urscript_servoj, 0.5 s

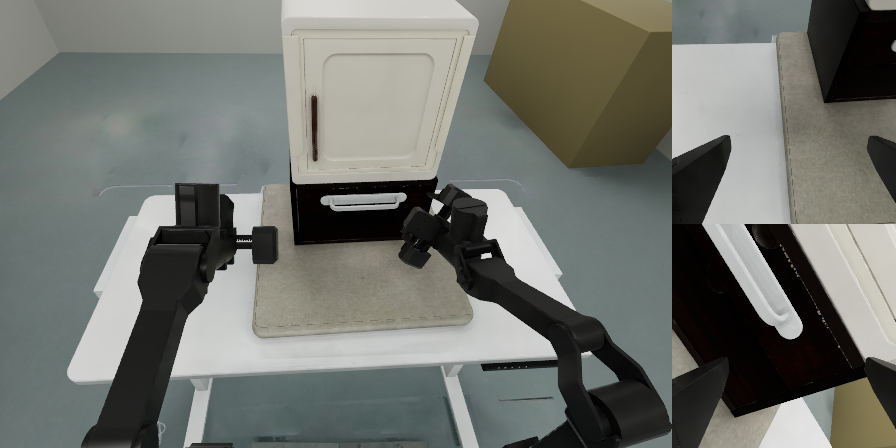R joints 14 92 61 14 -2 -56, 484 -128 224, 92 26 -29, 38 -48 79, 86. L joints 1 69 72 -43 1 -1, 349 252 272, 77 -1 -64, 1 -100 2, 86. Camera -101 74 778, 70 -2 -71, 0 -100 3
servoj([0.2370, 1.5992, 1.0607, 0.2472, -0.0428, -0.9766]) # right
rq_move(0) # right
servoj([0.0117, 1.1996, 1.2653, -0.7564, 0.0159, -0.0147]) # left
rq_move(0) # left

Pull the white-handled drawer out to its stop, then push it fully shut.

servoj([0.3463, 1.7646, 0.9537, 0.7093, -0.0551, -1.4135]) # right
